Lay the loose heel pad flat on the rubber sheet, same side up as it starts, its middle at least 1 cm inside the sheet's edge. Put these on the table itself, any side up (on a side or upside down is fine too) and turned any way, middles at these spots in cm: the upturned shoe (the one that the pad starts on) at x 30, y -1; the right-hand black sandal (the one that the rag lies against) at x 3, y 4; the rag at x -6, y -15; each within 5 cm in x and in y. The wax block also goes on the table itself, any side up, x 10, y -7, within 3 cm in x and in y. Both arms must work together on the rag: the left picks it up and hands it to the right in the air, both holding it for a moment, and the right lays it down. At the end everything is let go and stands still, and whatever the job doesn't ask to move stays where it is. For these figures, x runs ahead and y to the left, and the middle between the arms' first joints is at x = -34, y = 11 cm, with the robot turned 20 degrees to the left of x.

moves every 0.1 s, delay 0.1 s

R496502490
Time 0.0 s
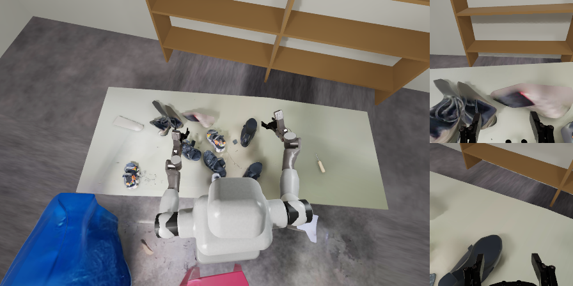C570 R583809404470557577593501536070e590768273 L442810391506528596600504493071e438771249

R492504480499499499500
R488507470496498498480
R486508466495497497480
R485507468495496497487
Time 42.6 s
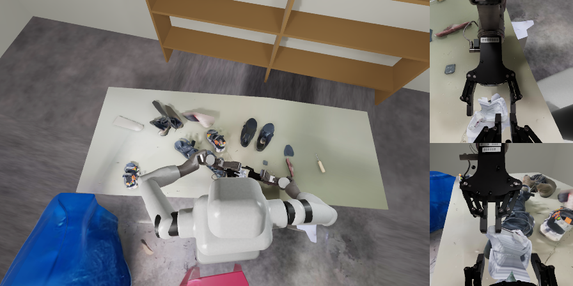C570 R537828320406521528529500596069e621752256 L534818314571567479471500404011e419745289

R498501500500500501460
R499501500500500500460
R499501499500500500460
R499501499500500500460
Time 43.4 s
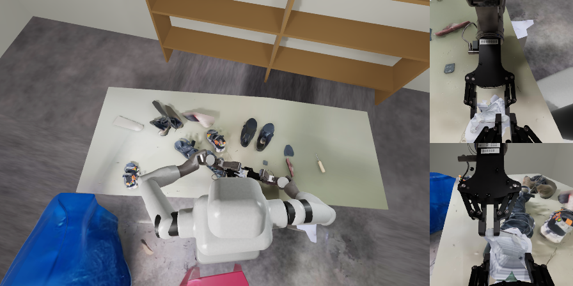C570 R536828320406521528529500596051e620753257 L534819314571567478471500404011e419745289

hold
hold
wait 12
L500499500500500499524
L500499500500500499524
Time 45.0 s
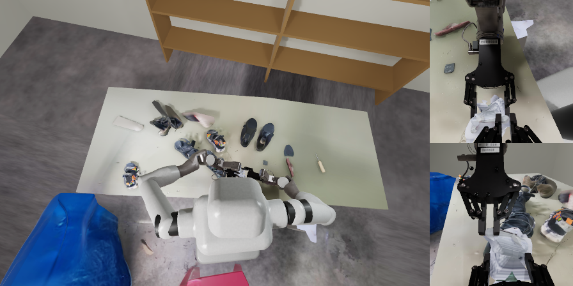C570 R536829320406521528528500596051e620753257 L534818313571567478471500404012e419745289

L499501500500500500519
R500496503 L498504499
R500496502 L498504499
R500497502 L498503499
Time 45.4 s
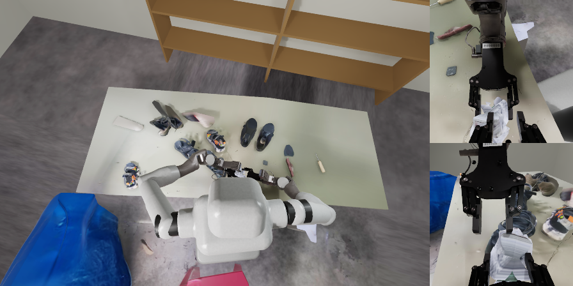C570 R536829319406522527528501596051e620753257 L534818314572566479471500404033e419745289

R501498502 L499502499
L490495503
L482488506
L474489516500496501500
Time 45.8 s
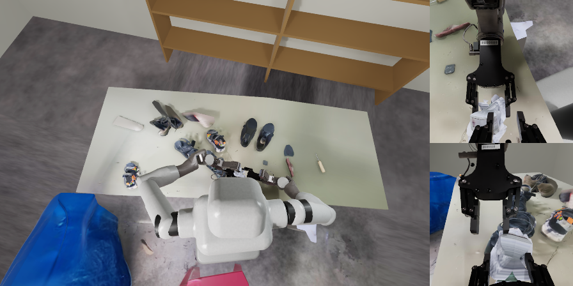C570 R536829320406521528528501596051e620753257 L531817314571567478471499404033e417744288

L472493523500492502500
L480497517500494502500
R506499498 L485500515500490502500
R511499496 L485503516499484504500
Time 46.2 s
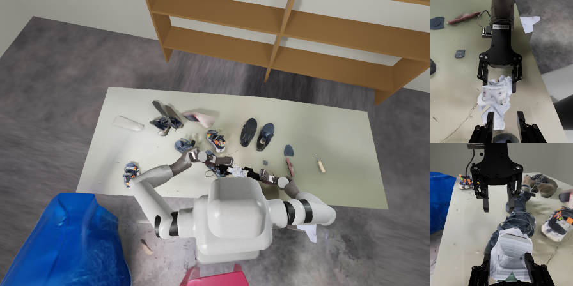C570 R537828320406521528528500596051e621752256 L522815321571569486482499402033e411741285

R521499492 L482506517499481505500
R528498490 L485505515499482504500
R535499488499501495490 L487505512499484504500
R536500487497502492490 L489506511499485504500
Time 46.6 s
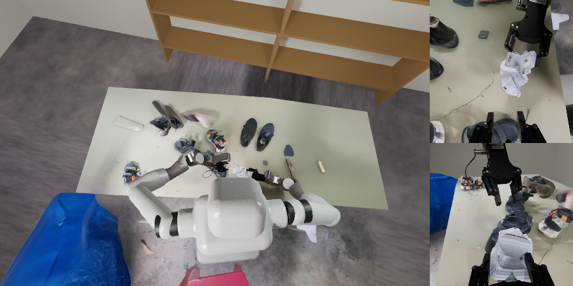C570 R545827318406521528529500596051e624749255 L516818327568573501505497400033e408742281

R530499487497501492490 L493504508499488502500
R530499487496501490490 L492504508499488502500
R533500486495501488490 L491505510499486503500
R531500486495500489490e518468496 L492504509499488503500
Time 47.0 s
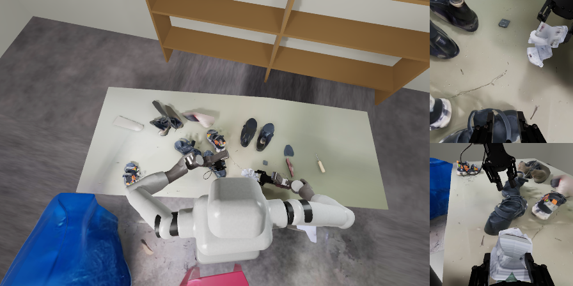C570 R558826314411534530532500595050e633737254 L512820332563577513524496403033e407744277

R530501486495501488490 L493505509499488503500
R533500486495502487490 L491505511499486503500e505513487
R529500485496500489490 L494504508499489502500e505513488
R529502485496500490490 L493506509499487502500
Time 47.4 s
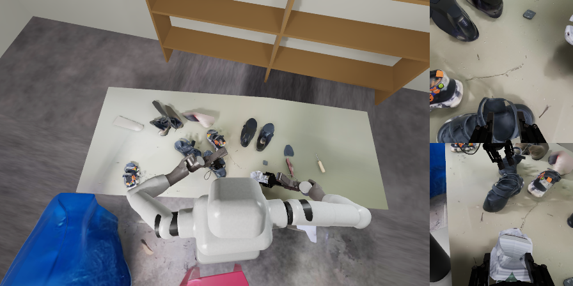C570 R572826310419551529534500594050e640722255 L507823336555580523543497410033e409748273

R530503486495501489490 L490507512499484503500
R523503489496501492490 L494505508499489502500
R517502490497500495490 L494506509499490502500
R516502491498500495490 L490508512499487503500
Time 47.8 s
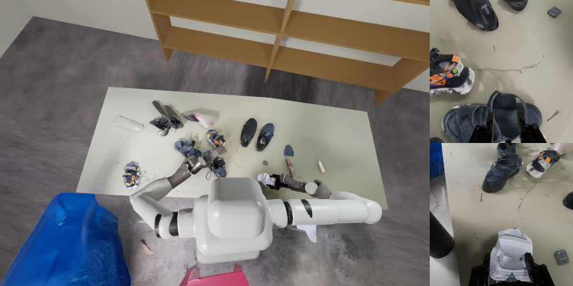C570 R581826307425560528535500594050e642713258 L504826340547583531557498418033e411752270

R516502492498500495490 L490508511499488503500
R511502492 L494506508500493501500
R508502494 L495506507500496500500
R506502496 L495506507500497500500
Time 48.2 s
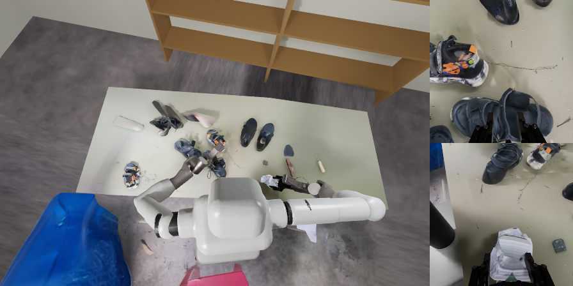C570 R586826305428564527535500594050e643709260 L500829343540584536567500426033e414755268

R506502496 L496504507500497500500
R506502496 L496503505
R504502497 L497504504
R502502497 L498506503
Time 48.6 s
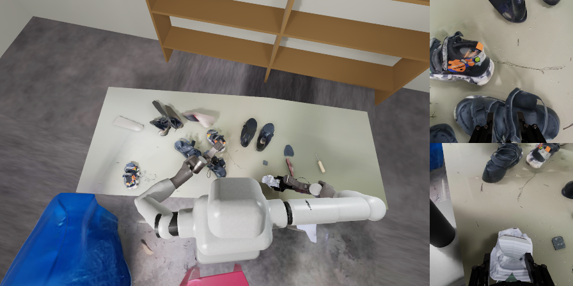C570 R587826304428564527535500594050e643709260 L499831345539585537569500428033e415756268

R501502497 L499505502
R502502498 L500502501
R501501498
R501501498
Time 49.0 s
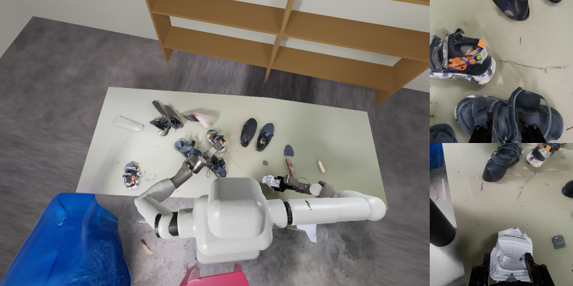C570 R588826304428564527535500594050e643709260 L498832346538585537570500428033e415756268

hold
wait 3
R501509498 L503507497
R501517495 L505513494
R503525495 L505518493
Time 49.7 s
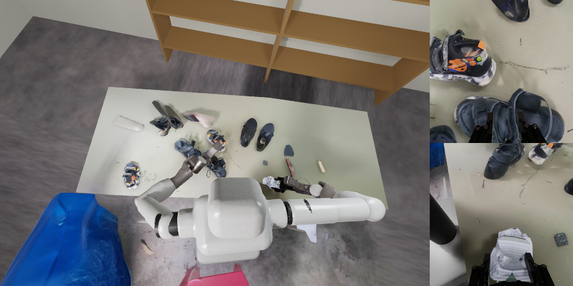C570 R588829302428565526534500594050e642711259 L498833346539584538570500428033e416756268

R507528496 L502519495
R511528497 L501517497
R513527497 L501515497
R514523497 L501510498
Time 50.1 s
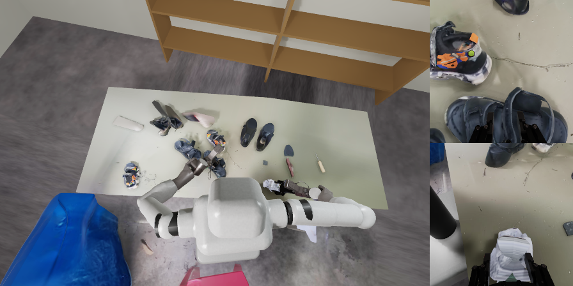C570 R592840299428565526534500594050e640722253 L499840345539584538570500428033e418758268

R514519498 L500508498
R513515499 L500504499500500500467
R512515498 L501502498499500501467
R510513496 L501501499499500500479
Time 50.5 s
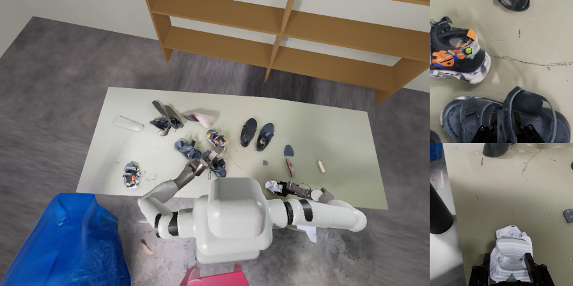C570 R598846299428564528535499594050e636731251 L499842344538585537570500428018e418758268

R507511494 L500500499500500500483
R504508494498500499521 L500500499500500500483
R503507494498500499521 L500500499500500500483
R502506494498500499517
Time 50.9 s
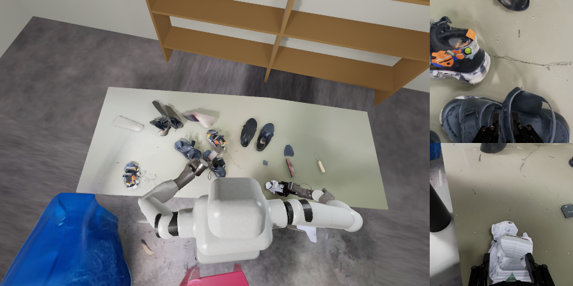C570 R599848299428564528535499594059e635733251 L499842344538585537569500428018e419758268

hold
hold
hold
hold
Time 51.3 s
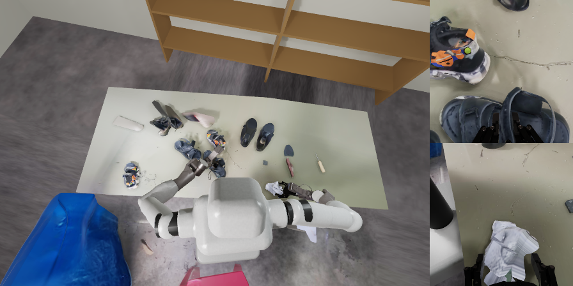C570 R599849298428564527535500594069e635733251 L500842344538585537569500428018e419758268

R506494498
R512488495
R521480492 L500495500
R525476491 L500491500
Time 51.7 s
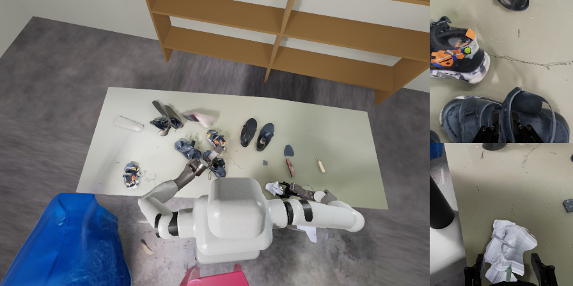C570 R602846296428564527535500594069e636731251 L499842344538585537569500428018e418758268

R520482493 L500491502
R519478493 L500485503
R521470493 L500479503
R522471493 L501475504
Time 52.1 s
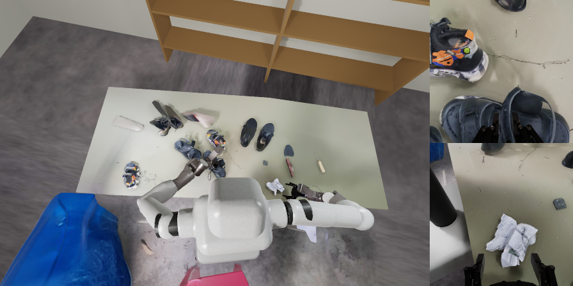C570 R611835294428564528536500593069e640721253 L500837343538585536569500428018e417757268

R516476493 L500476505
R507487495 L499485505
R503496496e501495498 L500493505
R499499498 L499497503
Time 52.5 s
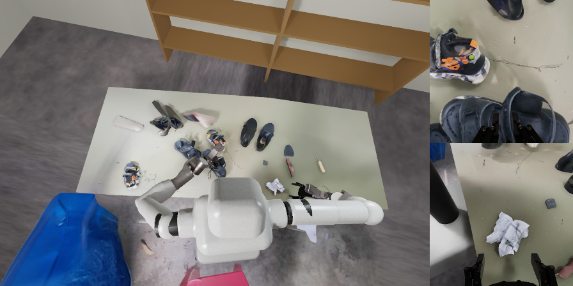C570 R615829293428564527535500594069e642713256 L500832343538585536569500428018e416757267

L499498503
L500498503
L500498504
L499498503
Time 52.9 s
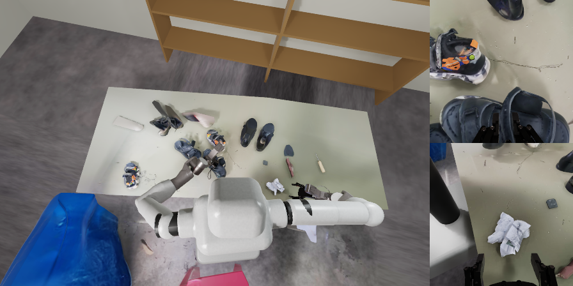C570 R615829292428564527535500594069e642713255 L500832343538585536569500428018e416757267

L500499502
hold
hold
L511500499
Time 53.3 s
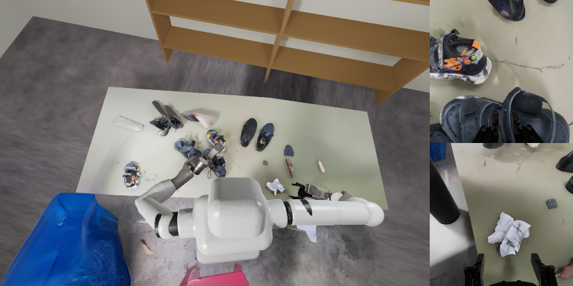C570 R615829292428564527535500594069e642713255 L499831344538585537569500428018e416757268

L521501497500502500490
L532502493499505499490
L535504492499506500490
L533503493500506500490
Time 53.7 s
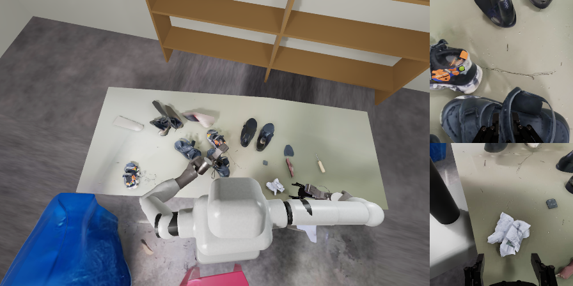C570 R615829292428564527535500594069e642713255 L508832343540585536567500426018e421759270

L534503493500506500490
L535504493500507500490
L538503492499508500490
L538503492500508500490
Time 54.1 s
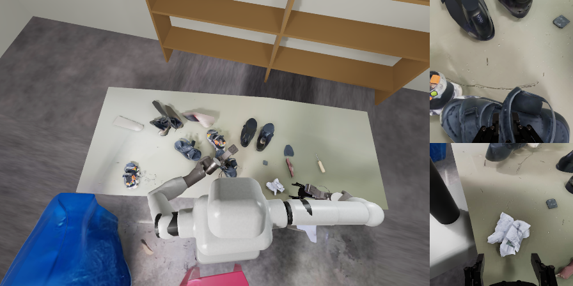C570 R615829292428564527535500594069e642713255 L522833341543585532560500420018e429761275

L538503493500508500490
L535503492500508500490
L534503493500507500490
L536504493500507500490
